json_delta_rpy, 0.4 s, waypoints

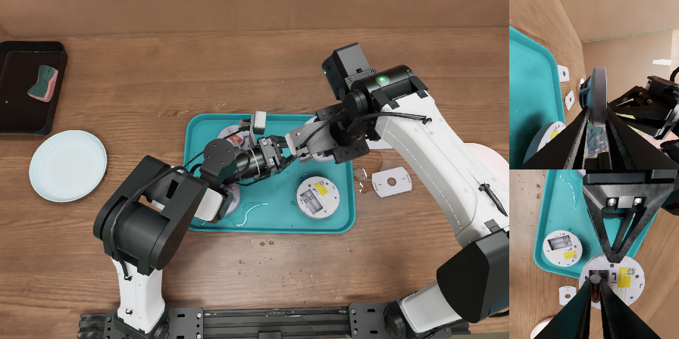R 331 -106 163, 9 15 -98, 94 31 13, 13. L 346 -63 136, 31 -95 -1, -11 -5 99, 22. Camera 63 35 809, 33 0 -94, -3 -100 -1

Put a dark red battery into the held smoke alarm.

{"right": {"position": {"x": -1.3, "y": -3.4, "z": -5.1}, "rotation": {"roll": -0.7, "pitch": 0.4, "yaw": -0.1}, "grip": 0.00}, "left": {"position": {"x": 0.1, "y": 0.0, "z": 0.0}, "grip": 0.00}}
